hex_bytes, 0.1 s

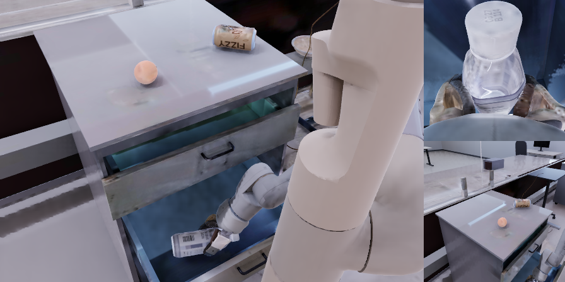R -20 948 584, -62 76 -19, 20 -9 -98, 62. Camera 511, 0 68 74, 100 0 0

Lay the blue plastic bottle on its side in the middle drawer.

82D7FC830800800800AF2
